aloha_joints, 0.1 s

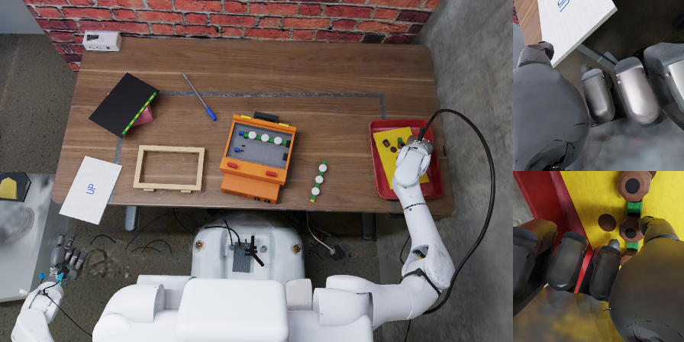R joints -48 -63 -18 -90 -39 -37 38, 529 -582 42, -7 -4 -100, -65 76 1, 33, tips -21 -134 248, -18 -176 248, -3 -137 150, 18 -140 143, 34 -152 127. L joints 110 14 -57 -107 -92 53 25, 204 607 41, 99 -10 -8, -9 -3 -100, 40, tips -48 142 239, -48 191 239, -19 146 142, 0 150 132, 19 159 122. Camera 29 -29 1306, 32 0 -95, 3 -100 1
[1.919, 0.247, -0.992, -1.867, -1.601, 0.918, 0.442, 0.43, -0.048, 0.142, 0.239, -0.048, 0.191, 0.239, -0.019, 0.146, 0.142, 0.000, 0.150, 0.132, 0.019, 0.159, 0.122, -0.831, -1.099, -0.315, -1.576, -0.680, -0.638, 0.667, 0.36, -0.021, -0.134, 0.248, -0.018, -0.176, 0.248, -0.003, -0.137, 0.150, 0.018, -0.140, 0.143, 0.034, -0.152, 0.127]

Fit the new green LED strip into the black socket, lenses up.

[1.919, 0.247, -0.992, -1.867, -1.601, 0.918, 0.442, 0.42, -0.048, 0.142, 0.239, -0.048, 0.191, 0.239, -0.019, 0.146, 0.142, 0.000, 0.150, 0.132, 0.019, 0.159, 0.122, -0.838, -1.137, -0.289, -1.624, -0.670, -0.651, 0.712, 0.38, -0.020, -0.135, 0.248, -0.018, -0.176, 0.248, -0.003, -0.137, 0.150, 0.018, -0.140, 0.143, 0.034, -0.152, 0.127]
